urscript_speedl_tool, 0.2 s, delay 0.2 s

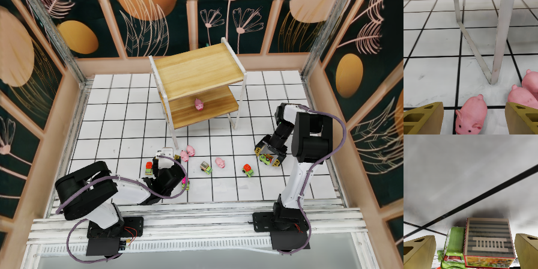R 269 948 441, -30 88 -37, 78 0 -63, 66. L -138 907 429, -2 41 91, 100 1 1, 51. Camera 967, 0 86 51, 100 0 0

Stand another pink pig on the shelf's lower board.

speedl(in_tool([-0.001, -0.003, -0.001, 0.00, 0.00, 0.00]), a=5) # right
rq_move(120) # right
speedl(in_tool([0.000, 0.000, 0.000, 0.00, 0.00, 0.00]), a=5) # left
rq_move(115) # left
